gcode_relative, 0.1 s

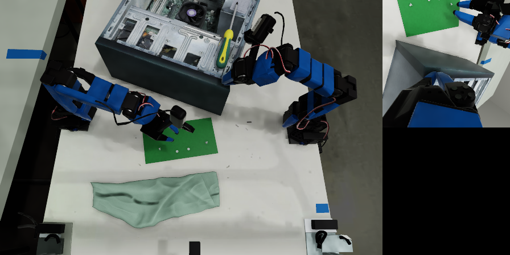R 35 -65 183, 8 65 -76, -15 76 63, 0. L -65 38 84, -12 -52 -85, -88 46 -16, 16. Camera -266 5 678, 34 -2 -94, 5 -100 4

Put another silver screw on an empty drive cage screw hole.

T2 G91 G1 X-2.2 Y-0.2 Z-5.2 A0.2 B-0.1 C-0.5 S17.5
